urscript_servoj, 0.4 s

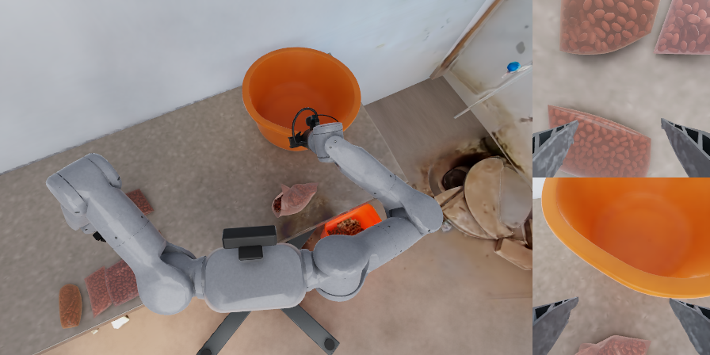R joints -36 -27 45 -122 145 48 -81, 445 -192 297, 52 10 -85, 15 -99 -2, 82. L joints -39 -62 134 -106 7 -14 21, 222 510 104, 4 4 -100, -64 77 0, 79. Camera -36 -33 1209, 35 -1 -94, -7 -100 -1
servoj([-0.6251, -0.4707, 0.7882, -2.1342, 2.5376, 0.8430, -1.4056]) # right
rq_move(1) # right
servoj([-0.6749, -1.0761, 2.3386, -1.8420, 0.1158, -0.2489, 0.3737]) # left
rq_move(12) # left

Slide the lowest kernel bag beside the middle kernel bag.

servoj([-0.6006, -0.9809, 2.2920, -1.5982, -0.4026, -0.4961, 0.1071]) # left
rq_move(10) # left
